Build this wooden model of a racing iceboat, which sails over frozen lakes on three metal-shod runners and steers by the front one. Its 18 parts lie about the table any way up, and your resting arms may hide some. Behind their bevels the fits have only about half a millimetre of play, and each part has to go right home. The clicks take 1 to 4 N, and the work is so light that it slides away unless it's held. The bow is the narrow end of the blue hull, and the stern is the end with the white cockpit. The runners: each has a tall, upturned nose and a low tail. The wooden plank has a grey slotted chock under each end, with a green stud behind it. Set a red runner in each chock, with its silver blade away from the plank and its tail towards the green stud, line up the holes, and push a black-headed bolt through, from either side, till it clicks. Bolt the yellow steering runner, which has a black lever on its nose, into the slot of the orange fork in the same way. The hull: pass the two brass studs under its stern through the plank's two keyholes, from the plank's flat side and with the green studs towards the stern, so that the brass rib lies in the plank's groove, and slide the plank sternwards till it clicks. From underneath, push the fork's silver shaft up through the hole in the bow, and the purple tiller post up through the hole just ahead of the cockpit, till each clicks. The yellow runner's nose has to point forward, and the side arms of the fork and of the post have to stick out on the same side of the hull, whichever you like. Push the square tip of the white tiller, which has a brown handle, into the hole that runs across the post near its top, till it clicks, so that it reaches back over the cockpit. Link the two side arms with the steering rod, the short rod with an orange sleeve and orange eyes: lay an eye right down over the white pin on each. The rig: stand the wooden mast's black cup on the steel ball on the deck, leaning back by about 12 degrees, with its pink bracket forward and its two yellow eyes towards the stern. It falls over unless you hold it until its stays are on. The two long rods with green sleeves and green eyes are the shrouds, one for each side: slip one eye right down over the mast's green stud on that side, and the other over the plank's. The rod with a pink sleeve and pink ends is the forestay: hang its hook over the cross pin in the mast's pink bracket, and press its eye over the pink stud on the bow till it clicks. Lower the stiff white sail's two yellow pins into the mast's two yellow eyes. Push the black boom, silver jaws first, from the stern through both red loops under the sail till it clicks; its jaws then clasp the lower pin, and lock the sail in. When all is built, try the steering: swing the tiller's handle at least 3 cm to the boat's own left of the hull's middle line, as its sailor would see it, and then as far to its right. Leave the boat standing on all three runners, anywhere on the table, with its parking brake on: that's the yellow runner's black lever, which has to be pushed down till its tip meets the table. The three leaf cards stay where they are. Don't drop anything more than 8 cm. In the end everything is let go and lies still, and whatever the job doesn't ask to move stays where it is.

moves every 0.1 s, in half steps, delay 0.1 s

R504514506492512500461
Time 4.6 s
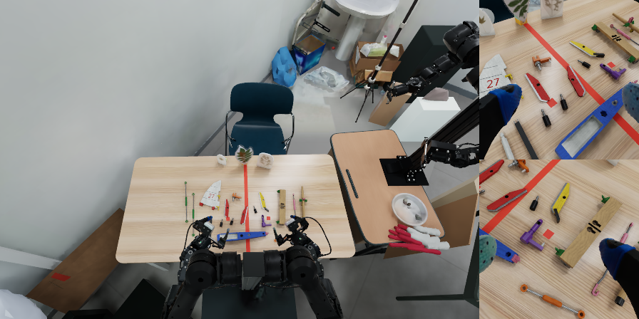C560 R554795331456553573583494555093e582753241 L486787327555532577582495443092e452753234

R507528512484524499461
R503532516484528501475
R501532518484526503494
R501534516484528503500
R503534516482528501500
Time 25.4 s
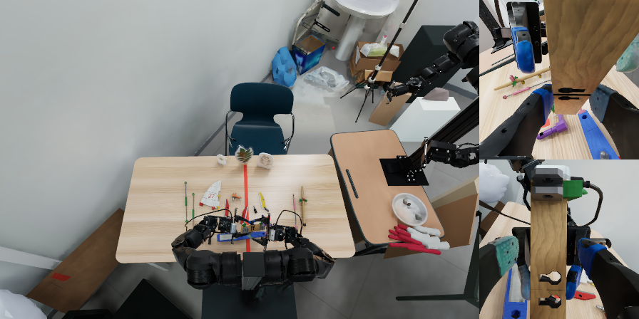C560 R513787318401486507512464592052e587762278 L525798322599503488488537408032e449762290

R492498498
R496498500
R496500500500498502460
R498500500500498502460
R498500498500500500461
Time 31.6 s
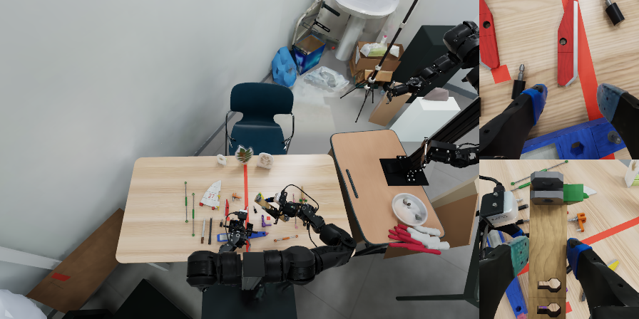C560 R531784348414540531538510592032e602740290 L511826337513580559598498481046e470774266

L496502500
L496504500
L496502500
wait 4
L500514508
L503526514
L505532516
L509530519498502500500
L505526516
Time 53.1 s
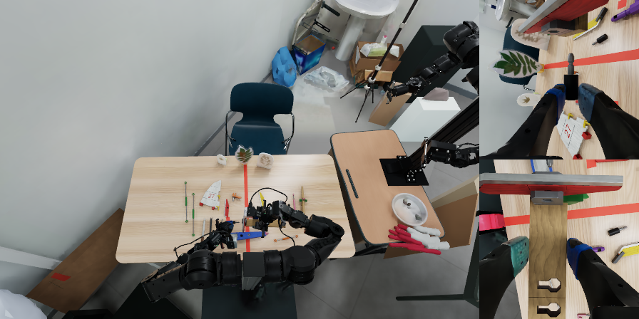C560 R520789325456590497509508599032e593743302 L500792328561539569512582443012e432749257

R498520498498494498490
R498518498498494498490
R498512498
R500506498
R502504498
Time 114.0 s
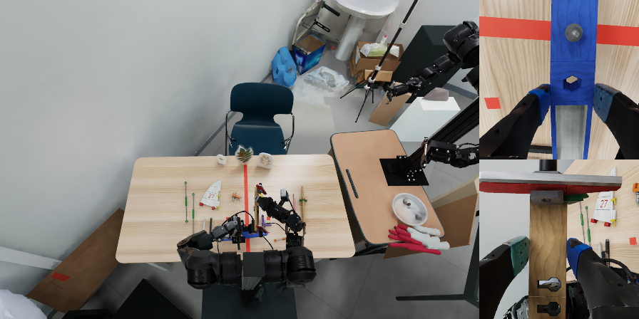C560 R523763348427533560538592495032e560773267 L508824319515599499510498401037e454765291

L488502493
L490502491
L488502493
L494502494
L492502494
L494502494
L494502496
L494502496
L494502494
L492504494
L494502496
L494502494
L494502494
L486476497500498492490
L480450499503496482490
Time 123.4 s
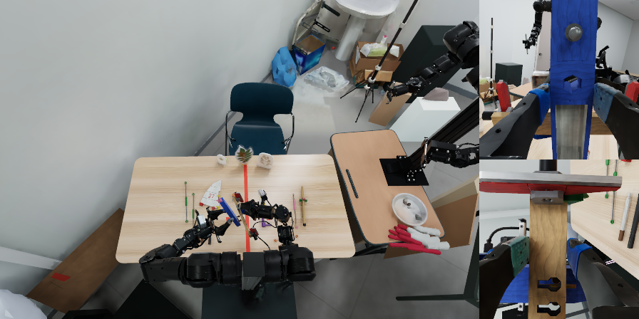C560 R502772341406527522526596494032e559773275 L500755327582459539536485408037e427743272

L512494505
L512492507
L512492507502498496490
R496498498 L514488507504498494490
R496498498 L516490507502500494490
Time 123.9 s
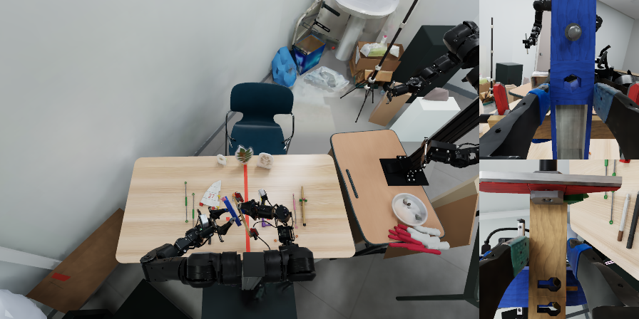C560 R502773341406527522527596494032e559773275 L502755328582458540537485408037e428745273

R496498496 L510492505
R496498496 L506494502
R496496498 L504496502
R496496498 L502496502
R496496498 L502494502
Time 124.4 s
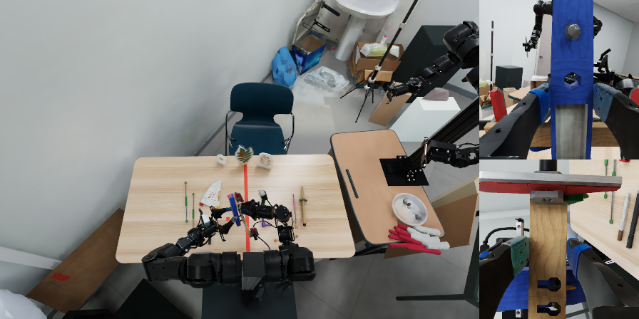C560 R502773341406527522527596493032e559773275 L503754328581457539537485408037e429746273

R496498496 L502496502
R496498496 L502496502
R496496498 L502496502
R496496498 L502496502
R496496498 L502496502
R496498496
R496498496
R496496498
R496496498
R496496496
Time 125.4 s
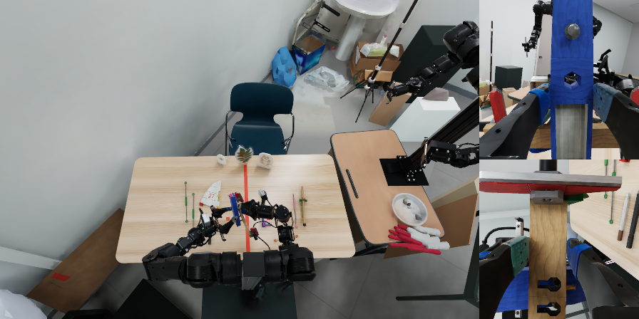C560 R502773341406527522527596493032e559773275 L504754329581457539536485408037e429746274

R496498496
R496496498
R496496498 L494500498502498496490
R496496498 L490500495504498492490
R496498498 L486504493505498490490
L484508495502498492490
L484508497502498492490
R502502502 L486508495502498492490
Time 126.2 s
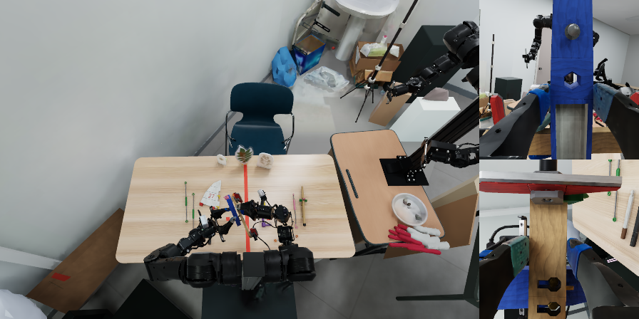C560 R501772340406526521525597493032e559773275 L501753327577448538536486408037e430748274

R502502502 L486508497502498492490
L486508497502498492490
L494506500
L500506502
L500506502
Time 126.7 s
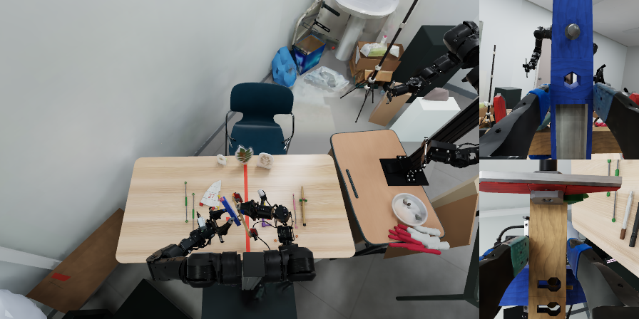C560 R501772340406527521526596494032e559773275 L500753327573443537536486408037e431750274

L498506500
L496506500
L496506500
L496506500
L496506500
L496506500
L498504500
hold
L502502500500498502490
L504502500498496502490
L508500502
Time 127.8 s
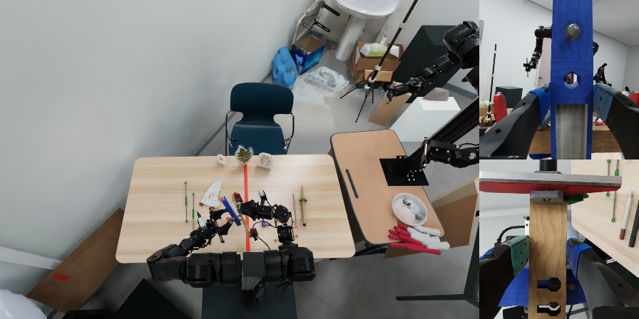C560 R501772340406527521526596494032e559773275 L500754327573444538537485408037e432751274

L512498505
L512498505502498498490
L514498505504498496490
L508500502
L504500500
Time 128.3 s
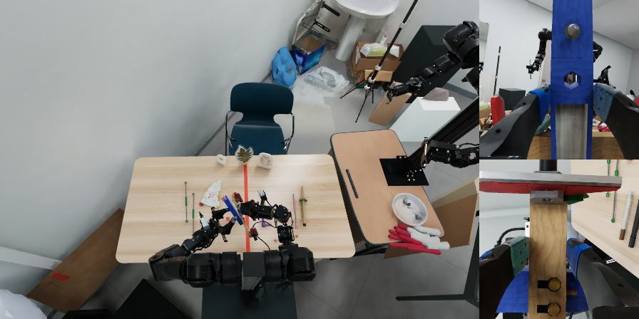C560 R501772340406527522526596494032e559773275 L502753328571442540539484409037e433752274

hold
hold
hold
hold
hold
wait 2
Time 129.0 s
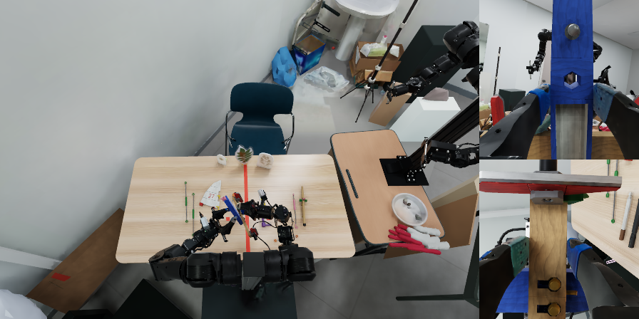C560 R501772340406527522526596494032e559773275 L502753328571442540539485409037e433752274

L502500502500504498490
L502500502502506498490
L500494502
L496490500500500498490
L494486500
L494482500502500494490
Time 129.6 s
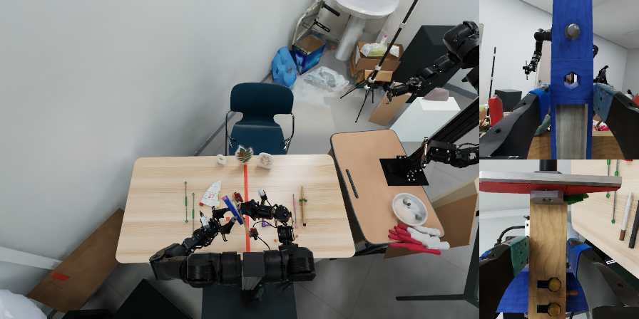C560 R501772341406526522526596494032e559773275 L503753328572442537536486408037e433752275

L492478500502498494490
L490476501502498494490
L490474499
L488472501502498494490
R502504502 L488476501502498492490
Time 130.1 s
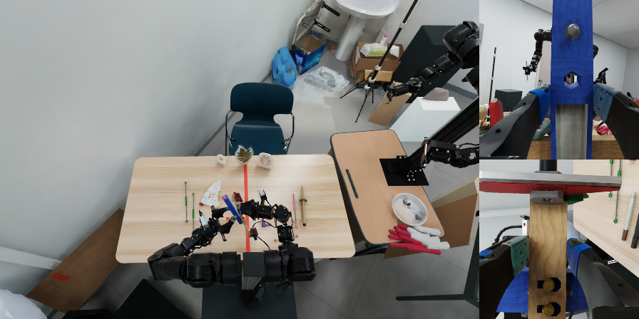C560 R501771340406525521524597495032e559773275 L502751328573442537536486408037e432751274

R504506502 L490480501502498492490
R504506500 L494486502500500494490
R504508500 L496492502500500498490
R502506500 L498492502
R502506500 L500496502498500500490
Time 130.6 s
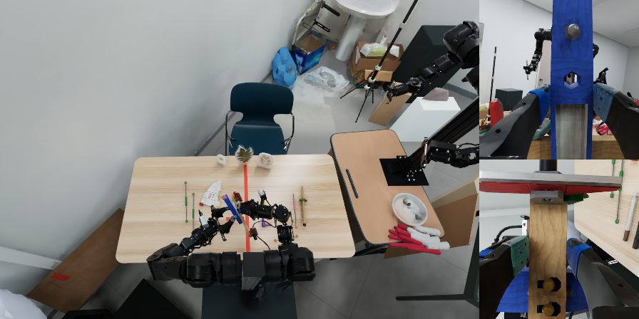C560 R501771340406525521524597495032e559773275 L502751328573443538537486408037e432751274

R502506500 L502502502498500502490
R502506500 L502500502
R502506500
R502504500
R502504500
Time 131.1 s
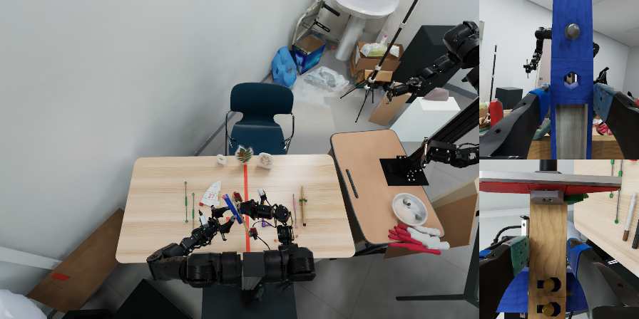C560 R501771341406525522525597494032e559773275 L502751329573444538537485408037e432750274

R502504500
R502504500
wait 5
L500492500502502500490
L500488500
L496482500504500498490
L494474500
L490468499504500494490
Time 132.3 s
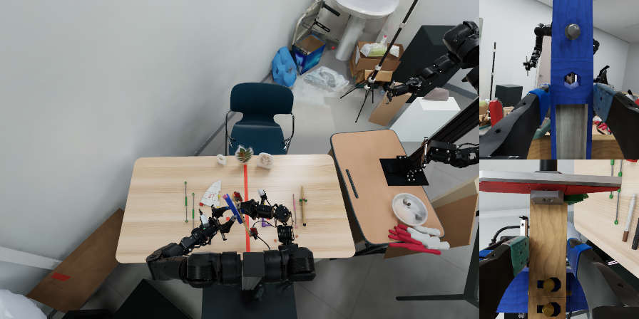C560 R501771341406525522524597494032e559773275 L503751329575446538537486408037e431749274

R500504498 L488462499506500492490
R500506498 L488466501507500490490
R502508500 L488468501505500488490
R502510500 L490476501505500490490
R502510500 L494482502505500490490
